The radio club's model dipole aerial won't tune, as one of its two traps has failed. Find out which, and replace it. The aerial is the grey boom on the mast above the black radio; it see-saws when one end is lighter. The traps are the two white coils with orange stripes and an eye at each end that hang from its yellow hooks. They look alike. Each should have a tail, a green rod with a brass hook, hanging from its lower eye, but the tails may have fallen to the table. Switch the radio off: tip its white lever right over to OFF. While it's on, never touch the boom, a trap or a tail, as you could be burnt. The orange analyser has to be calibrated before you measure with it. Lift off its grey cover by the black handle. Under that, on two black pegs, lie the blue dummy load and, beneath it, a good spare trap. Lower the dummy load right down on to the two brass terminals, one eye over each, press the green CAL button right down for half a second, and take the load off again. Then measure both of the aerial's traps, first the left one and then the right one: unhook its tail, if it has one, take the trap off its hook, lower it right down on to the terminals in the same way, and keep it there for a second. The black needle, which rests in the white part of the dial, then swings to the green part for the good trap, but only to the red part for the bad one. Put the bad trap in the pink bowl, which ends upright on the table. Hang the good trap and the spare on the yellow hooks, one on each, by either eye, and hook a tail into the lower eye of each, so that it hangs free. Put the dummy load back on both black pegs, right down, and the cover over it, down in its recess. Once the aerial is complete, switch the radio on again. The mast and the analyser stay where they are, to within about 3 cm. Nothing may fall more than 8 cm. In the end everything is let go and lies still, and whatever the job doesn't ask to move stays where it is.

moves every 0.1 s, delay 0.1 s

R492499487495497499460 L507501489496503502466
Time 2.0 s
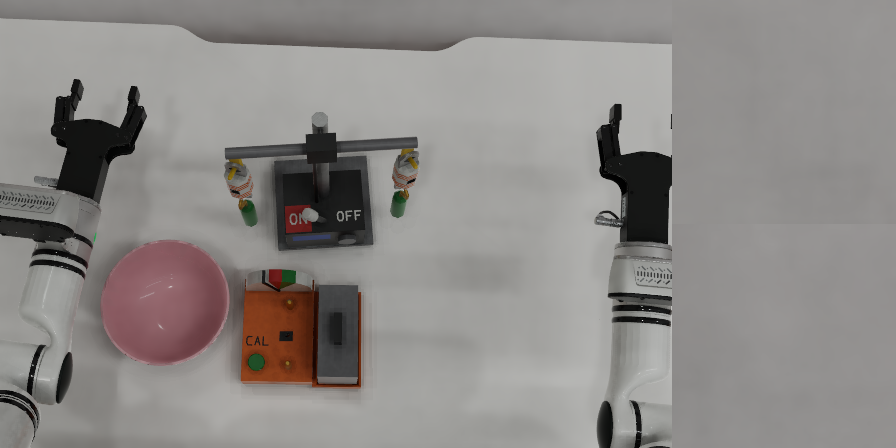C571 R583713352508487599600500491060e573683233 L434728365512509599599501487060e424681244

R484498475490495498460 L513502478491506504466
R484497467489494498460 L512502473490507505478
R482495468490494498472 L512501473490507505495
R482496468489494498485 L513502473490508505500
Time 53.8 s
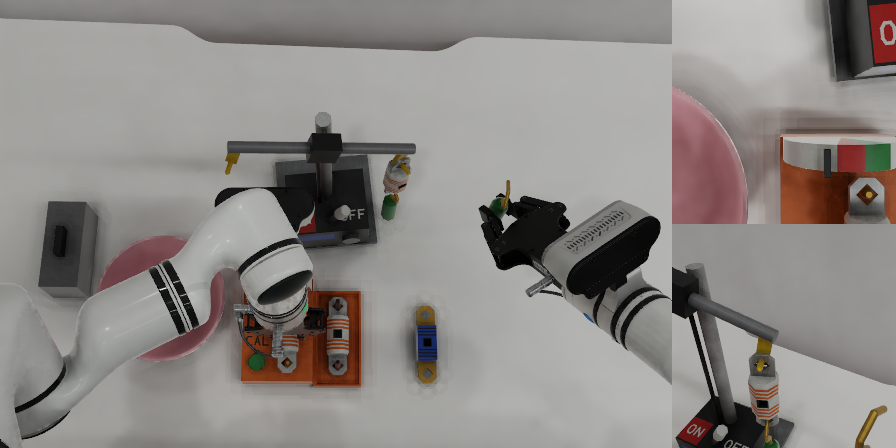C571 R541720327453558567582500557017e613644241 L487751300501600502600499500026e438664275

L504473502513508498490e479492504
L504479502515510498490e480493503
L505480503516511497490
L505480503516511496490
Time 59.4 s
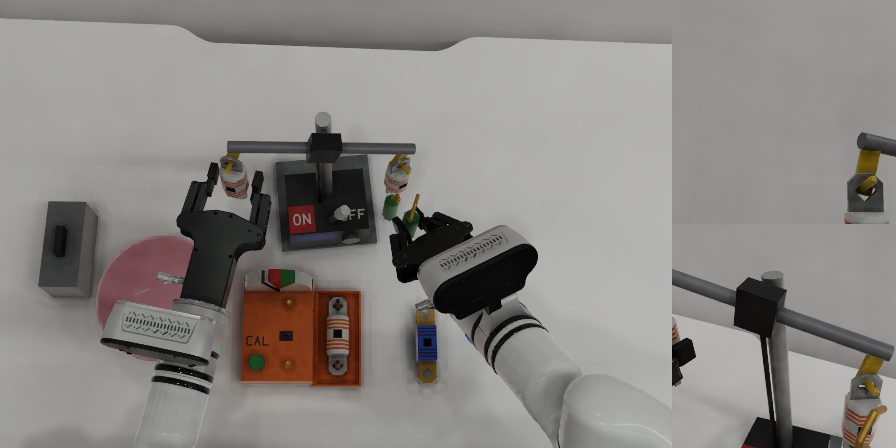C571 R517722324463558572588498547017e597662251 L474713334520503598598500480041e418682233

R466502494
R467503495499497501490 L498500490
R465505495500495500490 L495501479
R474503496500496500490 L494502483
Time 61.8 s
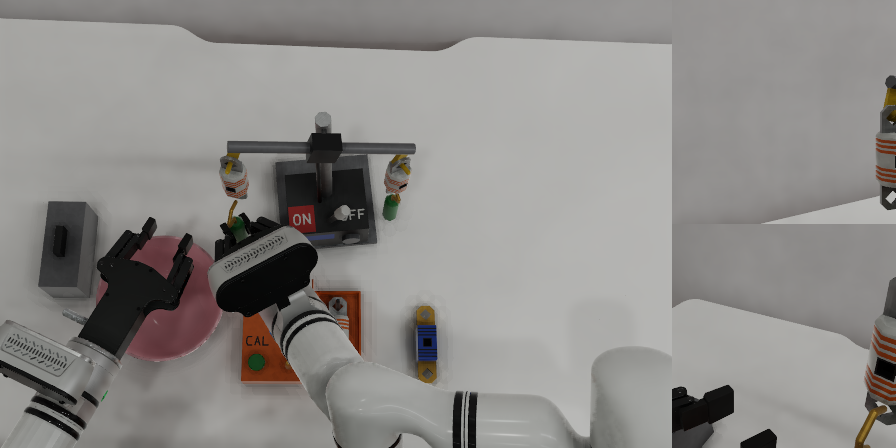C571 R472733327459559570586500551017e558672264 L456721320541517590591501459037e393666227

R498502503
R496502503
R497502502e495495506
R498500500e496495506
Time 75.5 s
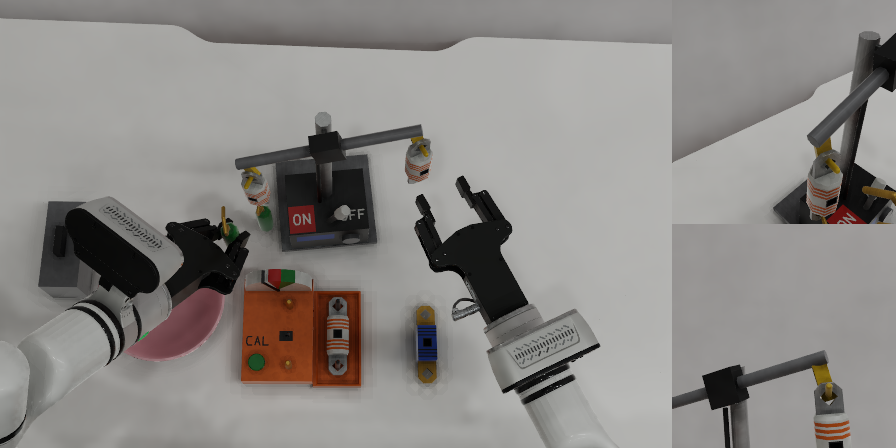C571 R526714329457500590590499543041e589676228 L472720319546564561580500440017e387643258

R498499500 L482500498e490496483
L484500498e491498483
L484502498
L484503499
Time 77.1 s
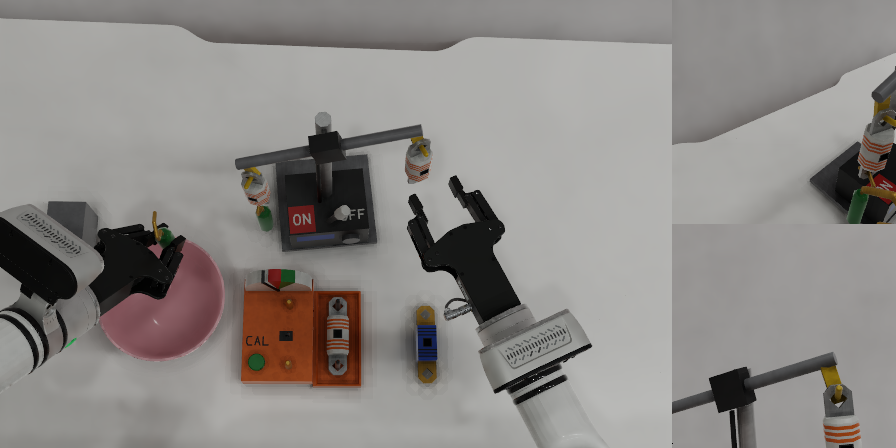C571 R525713329457500590590499543041e588677228 L457720318545564562581500441017e380638246

R494497511496500499500
R489495521493501497500
R487493522496500499500
R488497518
R493500510
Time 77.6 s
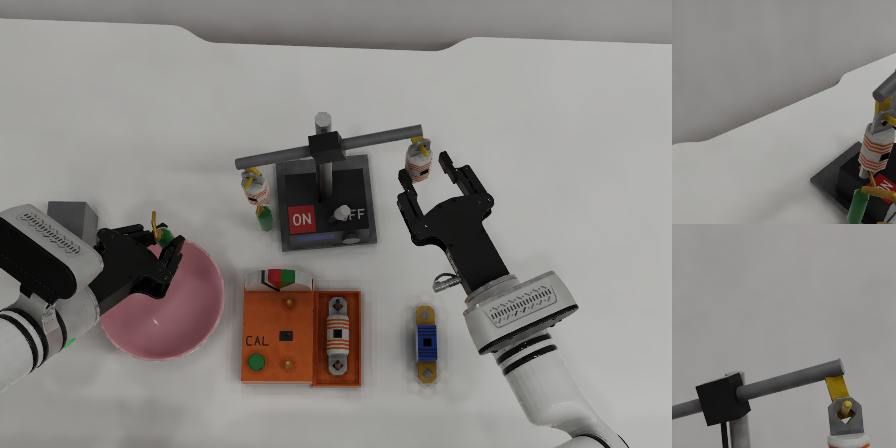C571 R522712337458507590591500542041e588677229 L457720318545564562581500442017e380638246

R497500504
R499500501500500500460
R499499500500500500460
R498499500500500500473
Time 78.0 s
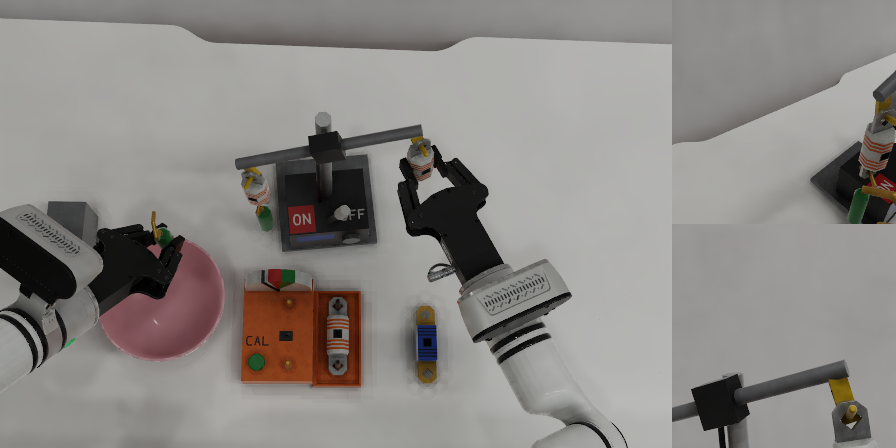C571 R521712338458507590590500543026e587678231 L457720318545564562581500442017e380638246

R499500500500500500475
R499500500500500500475
R499500500500500500475
R500498499
R500496498
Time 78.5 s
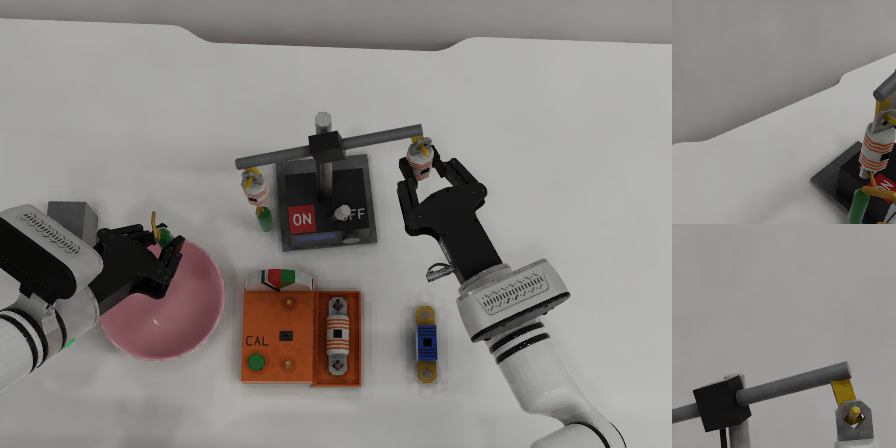C571 R521712338458507590591500543026e587677230 L457720318545564562581500442017e380638246

R504493492
R507491486
R506492481498498499490
R504495479496496498490
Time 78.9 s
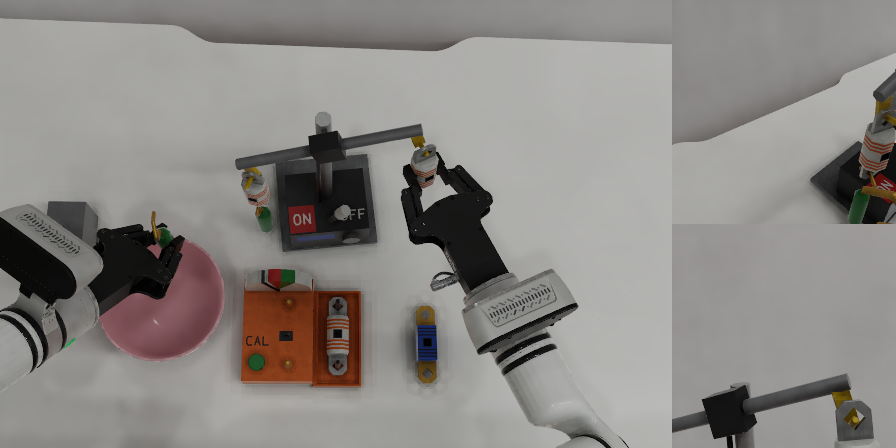C571 R522709333457508590590500543026e590676227 L457720318545564562581500442017e380638246

R498502481493491495490
R493509484490488494490
R491510487490486493490
R490510487490486493490e522476522
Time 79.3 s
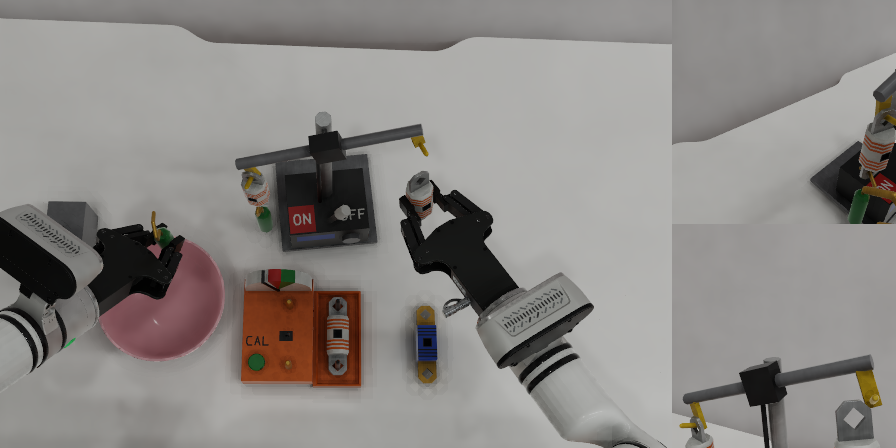C571 R519712326444523580582501557026e598669226 L457720318545564562581500442017e380638246

R491510487490486492490
R489510486489487492490
R490510487490489492490
R491509488489491494490e498502504
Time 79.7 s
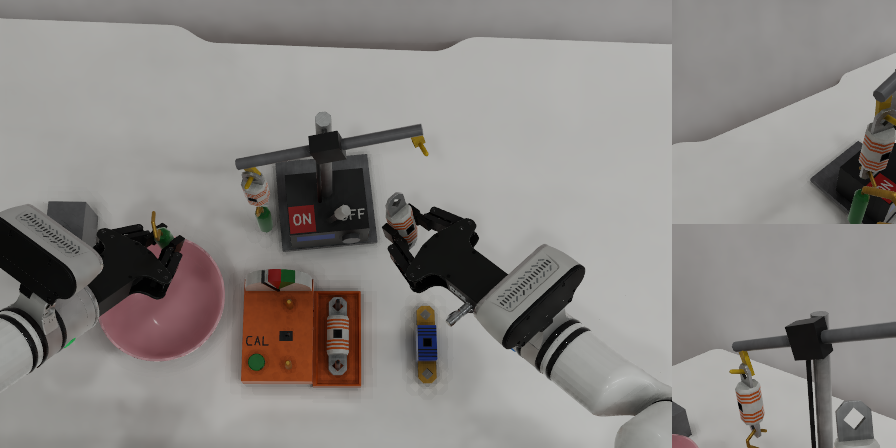C571 R515717321435541564571503571026e603664232 L457720318545564562581500442017e380638246

R492511488489493493490e492508503
R491510489490494491490
R491512488489497491490
R491513488489499490490
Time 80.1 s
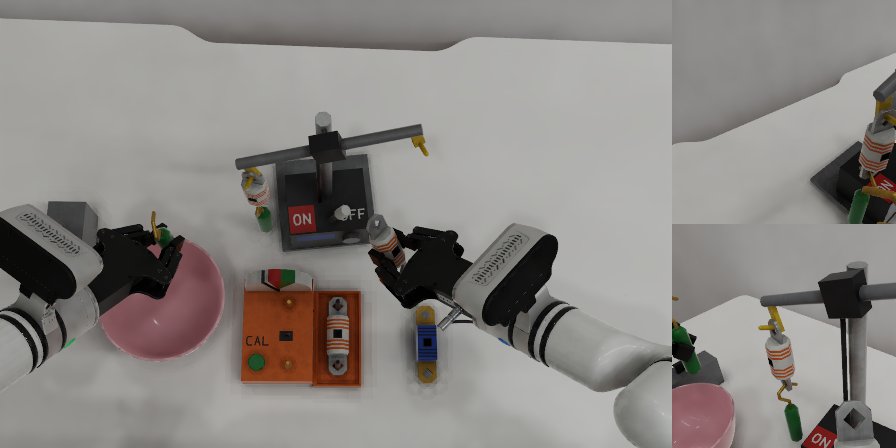C571 R512723315436559550567510574026e599668234 L457720318545564562581500442017e380638246

R491512488489502489490
R491512489489505488490
R491509492492505491490
R491505494494504494490
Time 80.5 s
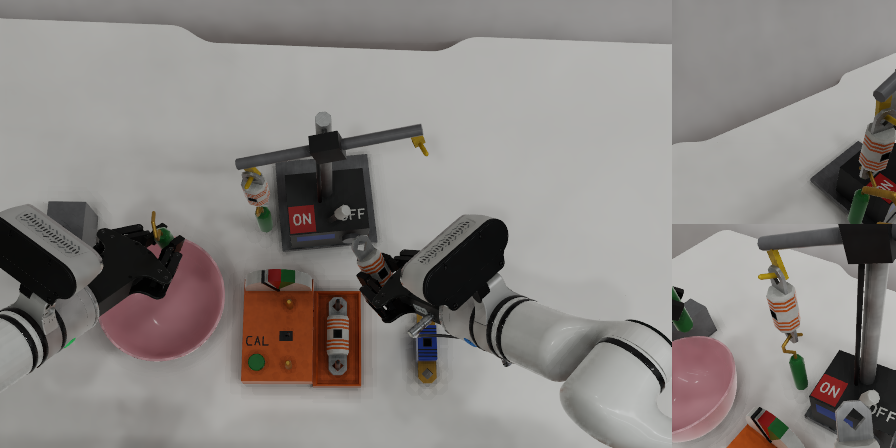C571 R509729311449575542573512567026e590673240 L457720318545564562581500442017e380638246

R493506495494504494490
R493506495494504494490
R490509493492507493490
R488513491489510491490
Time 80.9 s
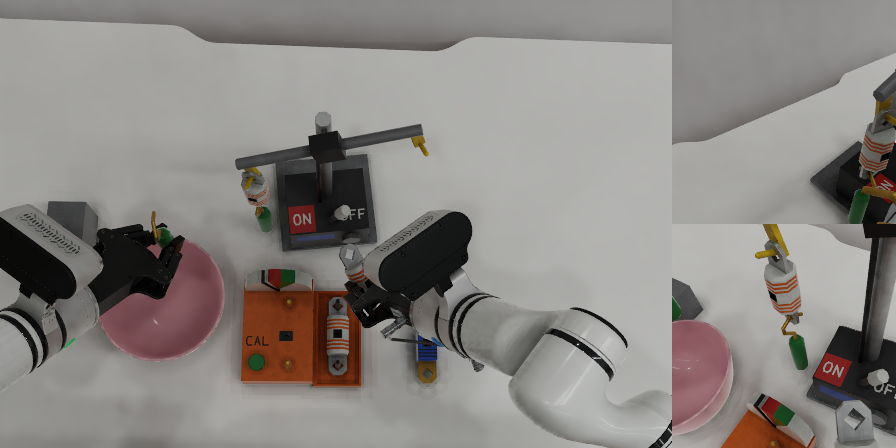C571 R507732309460584537580512558026e580676247 L457720318545564562581500442017e380638246

R484512490489509492490
R484511492490509493490
R485511493490511493490
R484511493490511494490e469489526
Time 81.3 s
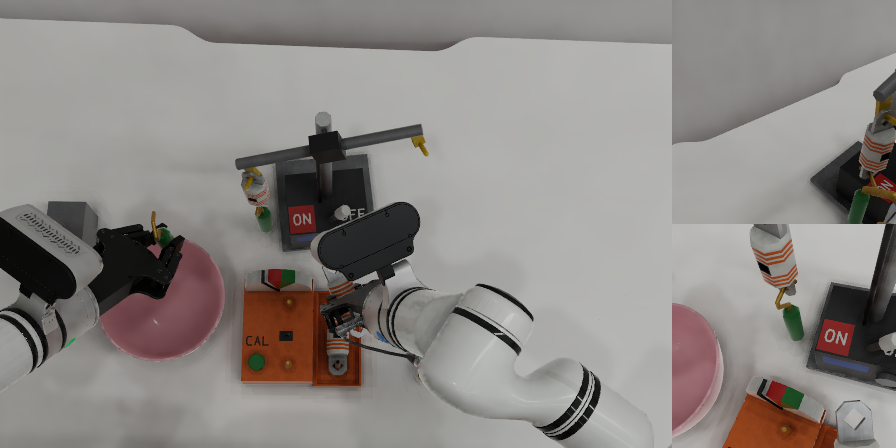C571 R501737305474593528590512542026e566676256 L457720318545564562581500442017e380638246

R483511493489512494490e470484527
R485512495490512493490
R483512493489512493490
R482512492489512494490e463480517
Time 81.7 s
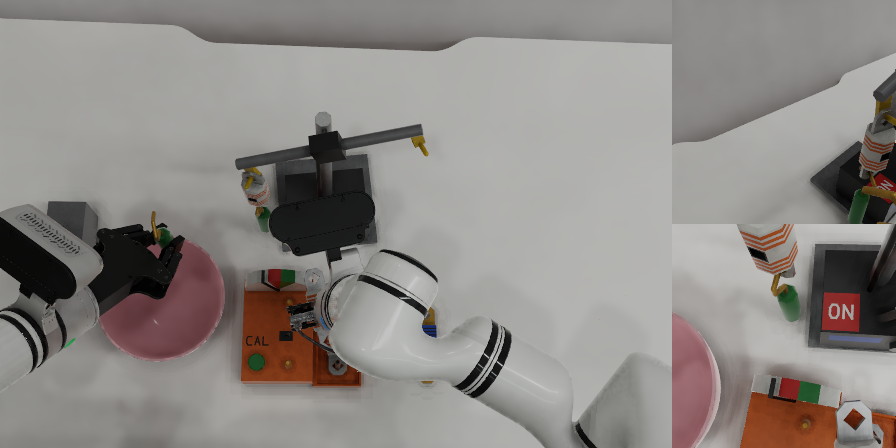C571 R494743303486598516597510522026e552671265 L457720318545564562581500442017e380638246

R489506495494507497490e482483516
R492505498496506496490
R492508498494509495490
R488507495493507497490
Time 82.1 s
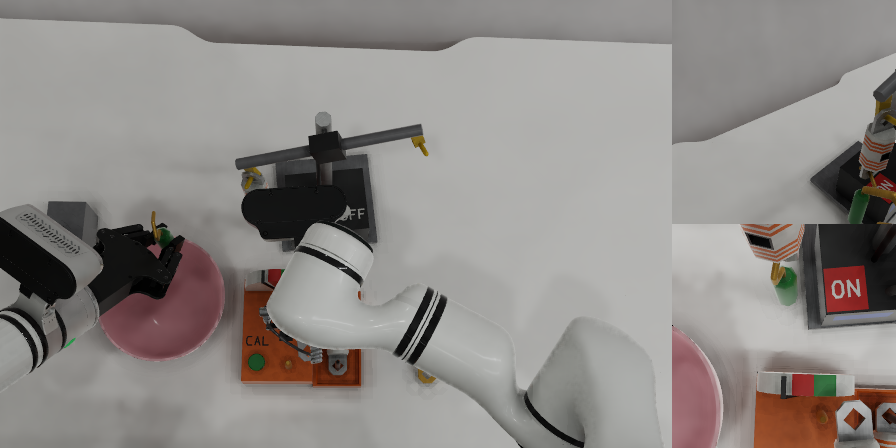C571 R489746300493600507599506508026e543665270 L457720318545564562581500442017e380638246

R494503499496504498490
R498504501499503499490
R498506500499502499490e495490506
R498507499498501499490e493488506
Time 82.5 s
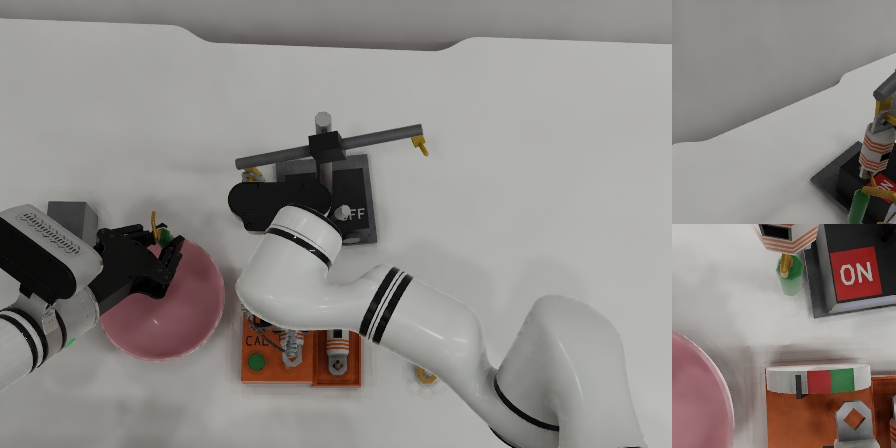C571 R487748299495600502600505503026e537660272 L457720318545564562581500442017e380638246

R499506503499502499490
R499506503
R497506499499501499490
R498504499e493492502
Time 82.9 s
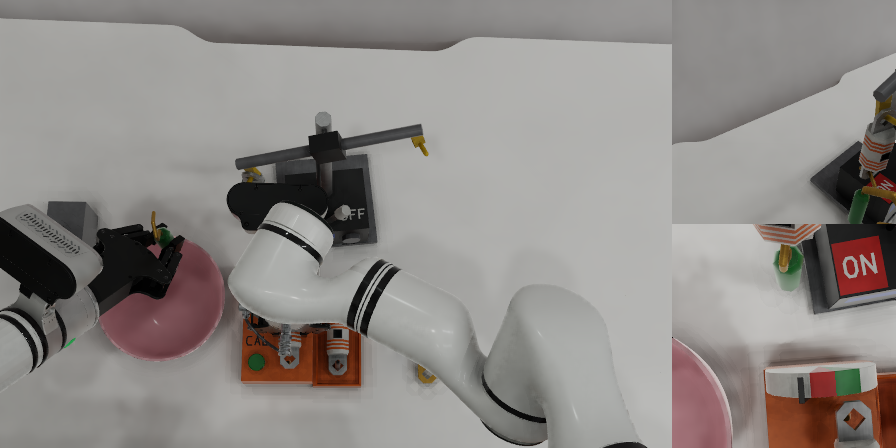C571 R486751299496600500600504500026e535658273 L457720318545564562581500442017e380638246

hold
R501499503
R501499502
R501499502
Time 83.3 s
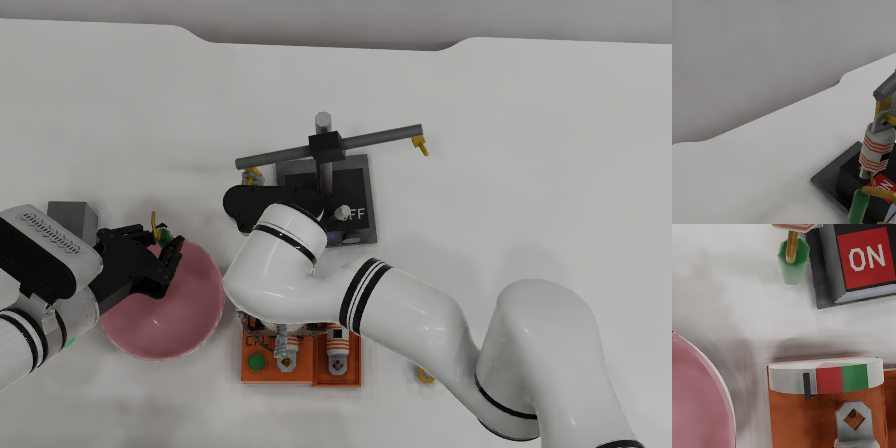C571 R486751299496600500600504500026e534656274 L457720318545564562581500442017e380638246

hold
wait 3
R500502499
R500503499
R500506499
